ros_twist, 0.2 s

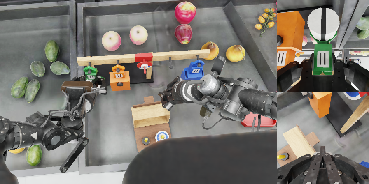R 404 -43 145, 23 44 -87, 88 -47 0, 0. L 468 208 184, 84 -8 -54, 8 100 -1, 39. Camera 101 48 1053, 33 0 -94, -1 -100 0

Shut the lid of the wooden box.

right_twist: {linear: {x: 0.000, y: 0.000, z: 0.000}, angular: {x: 0.00, y: 0.00, z: 0.00}}
right_gripper: {position: 0.000}
left_twist: {linear: {x: 0.000, y: -0.003, z: 0.000}, angular: {x: 0.04, y: 0.00, z: 0.01}}
left_gripper: {position: 0.066}
